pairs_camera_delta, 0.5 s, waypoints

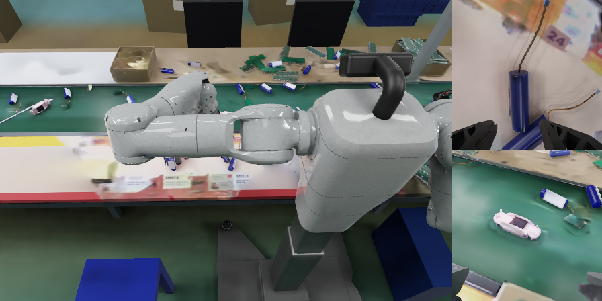R 697 -143 1068, -30 -24 92, 93 -30 22, 79. L -25 -29 1056, 22 61 76, 82 -54 20, 29. Camera 886, 0 -63 -78

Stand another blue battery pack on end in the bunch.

L: position x=+5 y=+11 z=+25 rotation rx=-1.7 ry=-0.6 rz=-1.5 grip=-1
